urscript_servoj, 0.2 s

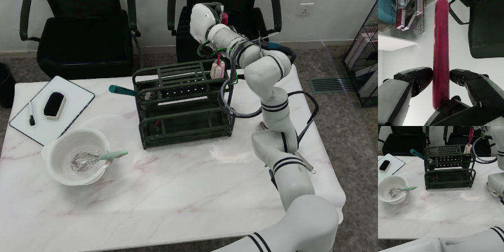R joints 67 -68 -97 92 29 -83 -73, 390 -455 445, -14 -89 -43, 99 -16 0, 21, tips 32 69 158, 30 115 166, 8 89 98, -11 88 90, -30 88 85. Camera 135 215 1081, 25 -45 -86, -88 -48 0
servoj([1.1699, -1.1787, -1.6915, 1.6079, 0.5100, -1.4451, -1.2669])
rq_move(201)
set_thumb([0.032, 0.069, 0.158])
set_index([0.030, 0.115, 0.166])
set_middle([0.008, 0.089, 0.098])
set_ring([-0.011, 0.088, 0.090])
set_little([-0.030, 0.088, 0.085])

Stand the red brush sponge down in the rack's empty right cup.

servoj([1.0054, -1.1614, -1.6813, 1.6726, 0.5055, -1.3472, -1.2582])
rq_move(255)
